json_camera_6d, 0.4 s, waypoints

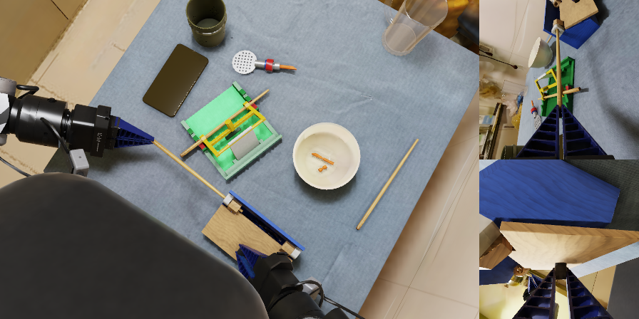R 4 179 825, -41 -46 79, -39 87 31, 16. L -180 -38 838, 93 21 29, -36 57 74, 6. Camera 904, 0 -17 -99
{"right": {"position": [0.004, 0.179, 0.825], "rotation": [0.828, 0.177, 0.532, -0.386, 0.868, 0.313], "gripper": 0.016}, "left": {"position": [-0.180, -0.038, 0.838], "rotation": [0.012, 0.794, -0.608, -0.357, 0.571, 0.739], "gripper": 0.006}}

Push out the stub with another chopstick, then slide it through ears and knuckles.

{"right": {"position": [0.004, 0.179, 0.825], "rotation": [0.829, 0.177, 0.531, -0.386, 0.867, 0.314], "gripper": 0.000}, "left": {"position": [-0.123, 0.007, 0.830], "rotation": [0.011, 0.791, -0.611, -0.356, 0.574, 0.737], "gripper": 0.000}}
